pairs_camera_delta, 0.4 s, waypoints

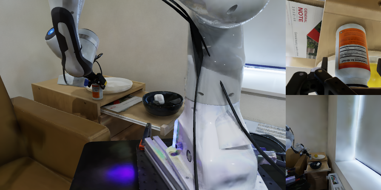R -218 -40 1028, 28 51 81, -90 -14 40, 72. Camera 412, 0 -94 -34

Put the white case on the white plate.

position x=-3 y=-36 z=-28 rotation rx=-0.7 ry=-1.3 rz=-0.2 grip=+4
